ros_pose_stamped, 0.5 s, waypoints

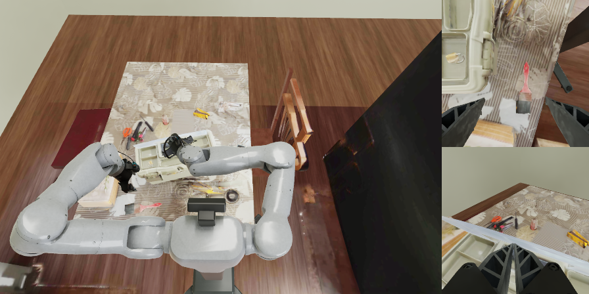R 448 192 298, 70 53 -47, 61 -80 0, 0. L 267 344 228, 5 -17 -98, -97 -26 0, 77. Camera -165 -40 1253, 52 0 -86, 1 -100 0
right_pose: {position: {x: 0.4482, y: 0.1922, z: 0.2977}, orientation: {x: -0.813, y: -0.274, z: -0.487, w: 0.164}}
right_gripper: {position: 0.0000}
left_pose: {position: {x: 0.2669, y: 0.3445, z: 0.2279}, orientation: {x: 0.790, y: -0.607, z: 0.071, w: 0.052}}
left_gripper: {position: 0.0773}

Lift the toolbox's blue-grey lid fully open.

right_pose: {position: {x: 0.5443, y: 0.2155, z: 0.3122}, orientation: {x: -0.812, y: -0.272, z: -0.490, w: 0.163}}
left_pose: {position: {x: 0.2669, y: 0.3443, z: 0.2280}, orientation: {x: 0.790, y: -0.607, z: 0.072, w: 0.052}}
left_gripper: {position: 0.0784}
